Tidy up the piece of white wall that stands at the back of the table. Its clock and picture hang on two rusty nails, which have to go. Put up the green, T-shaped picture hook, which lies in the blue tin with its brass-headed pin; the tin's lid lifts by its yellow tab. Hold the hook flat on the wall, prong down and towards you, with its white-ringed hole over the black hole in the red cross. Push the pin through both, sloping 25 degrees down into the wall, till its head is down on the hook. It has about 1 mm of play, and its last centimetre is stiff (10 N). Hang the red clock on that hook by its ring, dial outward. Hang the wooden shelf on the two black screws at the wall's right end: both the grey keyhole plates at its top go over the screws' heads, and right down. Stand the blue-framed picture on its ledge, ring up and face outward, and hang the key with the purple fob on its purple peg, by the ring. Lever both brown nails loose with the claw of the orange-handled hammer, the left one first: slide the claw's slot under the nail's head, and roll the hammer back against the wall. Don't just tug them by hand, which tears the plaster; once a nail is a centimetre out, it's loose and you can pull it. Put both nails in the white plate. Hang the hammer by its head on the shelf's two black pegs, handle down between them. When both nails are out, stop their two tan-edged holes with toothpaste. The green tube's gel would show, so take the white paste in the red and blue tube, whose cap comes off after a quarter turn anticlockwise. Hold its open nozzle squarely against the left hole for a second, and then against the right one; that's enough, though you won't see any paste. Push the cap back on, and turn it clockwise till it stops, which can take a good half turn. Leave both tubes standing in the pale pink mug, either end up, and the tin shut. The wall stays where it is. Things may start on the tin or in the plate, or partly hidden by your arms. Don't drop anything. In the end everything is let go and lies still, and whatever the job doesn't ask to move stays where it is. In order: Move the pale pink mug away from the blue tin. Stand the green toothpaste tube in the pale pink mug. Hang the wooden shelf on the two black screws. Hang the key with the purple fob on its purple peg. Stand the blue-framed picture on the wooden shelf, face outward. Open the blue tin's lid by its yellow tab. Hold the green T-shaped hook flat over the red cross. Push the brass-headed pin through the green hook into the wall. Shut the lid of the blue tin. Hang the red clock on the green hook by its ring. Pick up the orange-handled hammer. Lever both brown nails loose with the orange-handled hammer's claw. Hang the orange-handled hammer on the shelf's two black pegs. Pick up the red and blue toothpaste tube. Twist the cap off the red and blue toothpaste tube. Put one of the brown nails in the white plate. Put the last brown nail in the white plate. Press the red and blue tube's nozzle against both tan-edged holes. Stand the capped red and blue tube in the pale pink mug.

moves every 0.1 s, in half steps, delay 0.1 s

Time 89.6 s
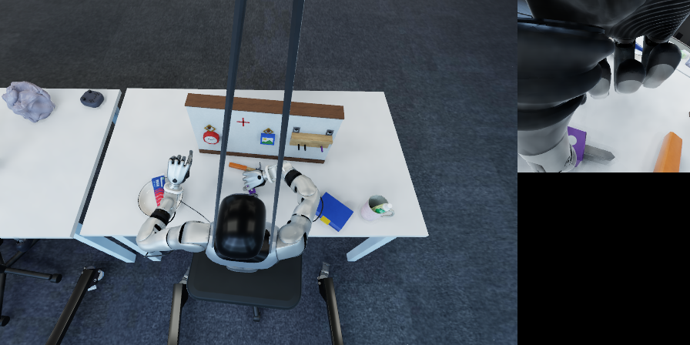C561 R497755373499600500406499465045e544702340 L440710382541517590522403508034e417714306

R498520498
R498520498
R498518498
R500518500
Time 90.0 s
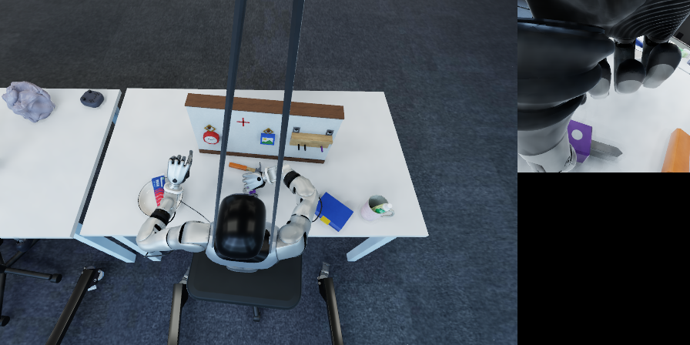C561 R497758373499600500406499465045e543704340 L440710382541517590522403508034e417714306

R500518498
R500520498
R500520498
R500516500
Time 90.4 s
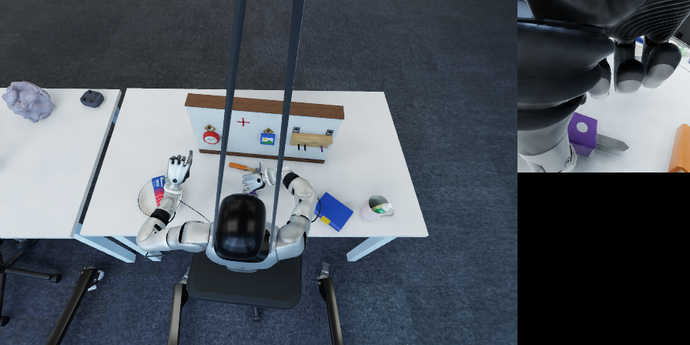C561 R497760373499600500406499465045e542705340 L440710382541517590522403508034e417714306

R502510500
R502506498
R500504498
R500504498
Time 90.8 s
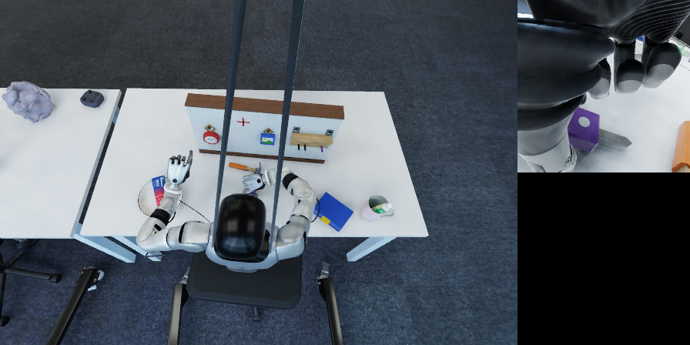C561 R497761373499600500406499465045e541706340 L440710382541517590522403508034e417714306

R502504498
R500504498
R500504498
R502504498
R500504498
R500504498
R502504498
R500504498
R500504498
R502504498
R500504498
hold
R500504498
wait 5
R500502500500500500460
R500500500500498500460
R500500500500498502475
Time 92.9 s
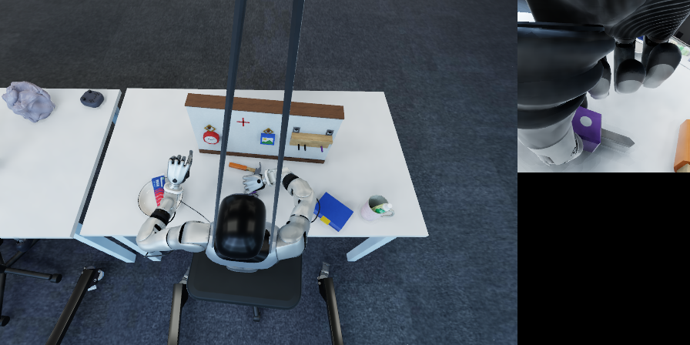C561 R497762373499600500406499465027e541706340 L440710382541517590522403508034e417714306

R500500500500498502476
R500500500502500500476
R500500500500500500476
hold
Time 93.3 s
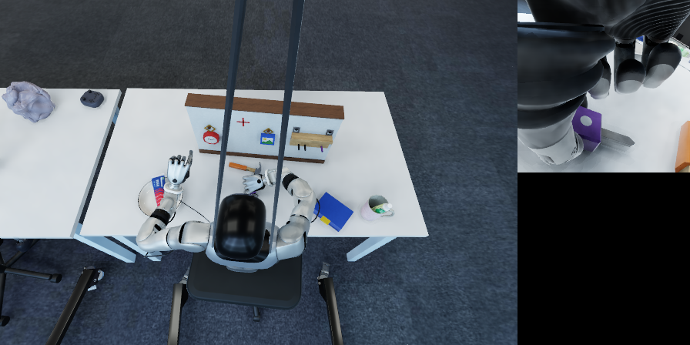C561 R497762373499600500406499465027e541706340 L440710382541517590522403508034e417714306

hold
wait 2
R496470494500500502490
R489440491500500506490
R468422474501502518490
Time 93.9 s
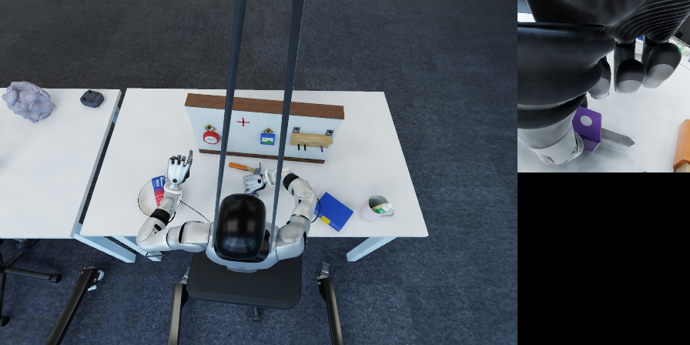C561 R498758373499600500406499466027e544705339 L440710382541517590522403508034e417714306

R447424460500502530490
R432430451501504540490
R426430453503506546490
R429428459504508550490
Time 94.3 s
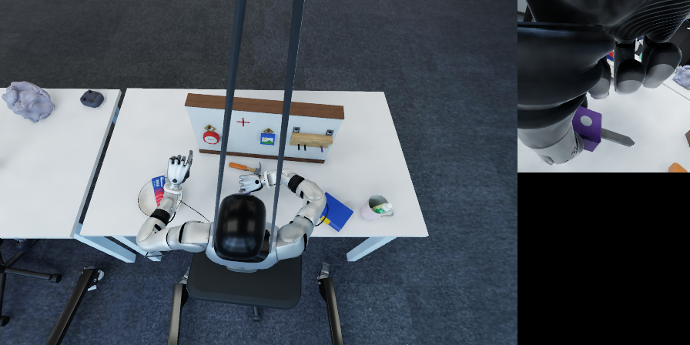C561 R489748365481598500407481469027e550704336 L440710382541517590522403508034e417714306

R435424465504510550490
R444420470504512550490
R450418474504514550490
R458416479504514550490
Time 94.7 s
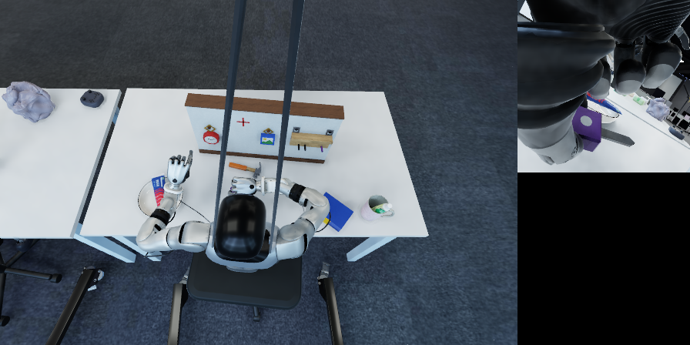C561 R479738359455589502414456475027e553709332 L440710382541517590522403508034e417714306

R464416481504514548490
R475416484504516548490
R479414486502516548490
R487414489502516548490
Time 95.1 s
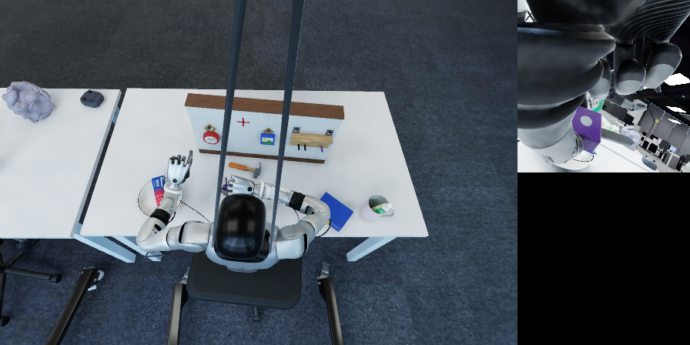C561 R474726356433574507426435483027e554714328 L440710382541517590522403508034e417714306

R491416491501516546490
R500418494501518546490
R506418496501518546490
R514422499501520546490
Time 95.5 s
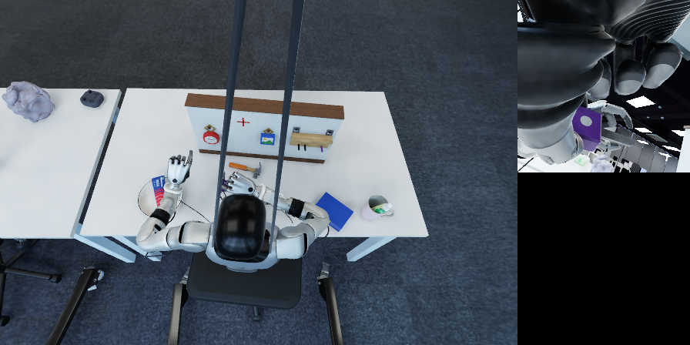C561 R474714355418555514444418491027e554719324 L440710382541517590522403508034e417714306

R520424498501520546490
R526426502501520544490
R532428504501520544490
R539434507499522544490
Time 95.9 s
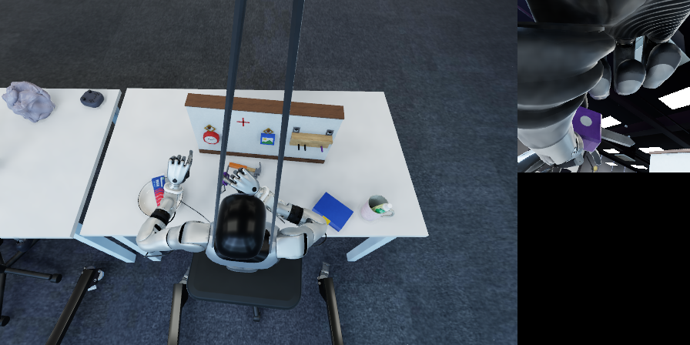C561 R477704356410536523462407498027e553723321 L440710382541517590522403508034e417714306

R543438507497522544490
R551442510497522542490
R555446510497522542490
R559454512495522542490
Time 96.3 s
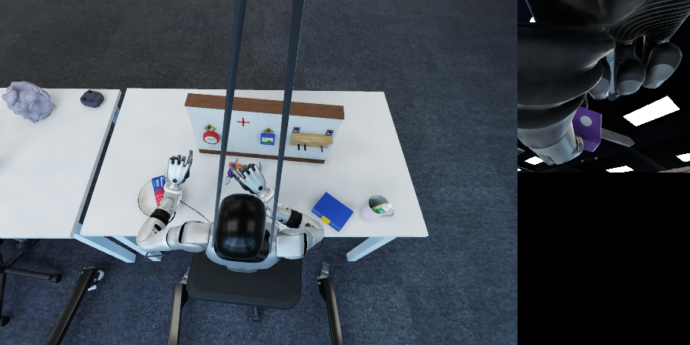C561 R485695359408512537489401505027e551728316 L440710382541517590522403508034e417714306

R563458513495524542490
R567466517493524541490
R571470517493524541490
R573476516491524541490
